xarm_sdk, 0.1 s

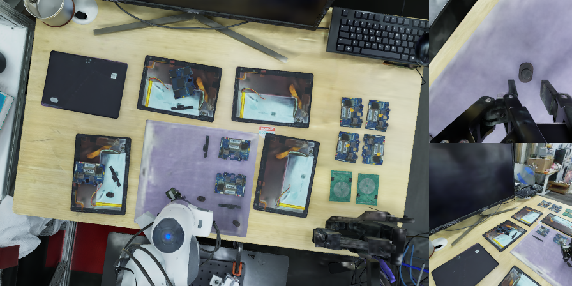R 318 59 26, 2 -2 -100, 74 67 0, 33. Camera 522 1 1103, -1 0 -100, 13 -99 0
arm.set_servo_cartesian([318.4, 58.9, 26.4, 180.0, 1.3, 132.0])
arm.set_gripper_position(318)

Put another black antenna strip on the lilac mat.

arm.set_servo_cartesian([361.9, 70.9, 48.9, 180.5, -0.1, 126.2])
arm.set_gripper_position(316)
